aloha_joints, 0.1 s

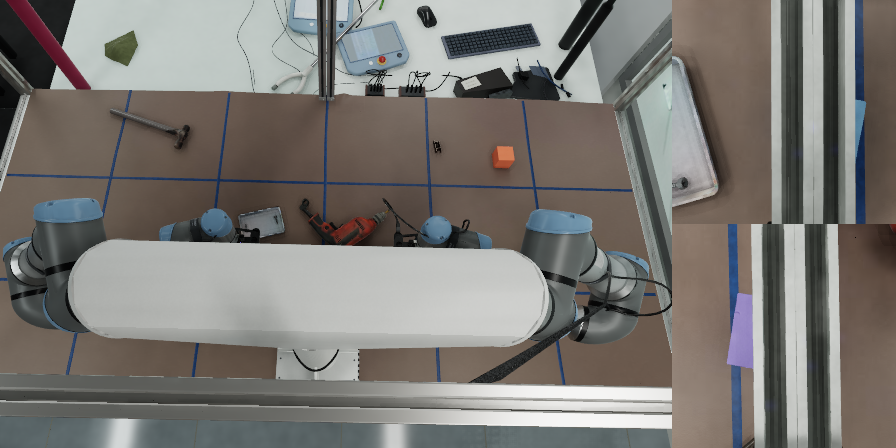R joints 24 -91 127 -84 106 -16, 269 -320 102, 0 0 -100, 100 -1 0, 43. L joints -23 -97 -125 -92 -106 17, 276 279 103, 0 0 -100, -100 2 0, 44. Camera -187 -30 1598, 36 -1 -93, 1 -100 2
[-0.403, -1.691, -2.184, -1.614, -1.843, 0.296, 0.50, 0.420, -1.590, 2.225, -1.458, 1.850, -0.279, 0.49]

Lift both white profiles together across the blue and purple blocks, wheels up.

[-0.384, -1.676, -2.193, -1.624, -1.829, 0.281, 0.04, 0.397, -1.599, 2.234, -1.452, 1.833, -0.263, 0.04]
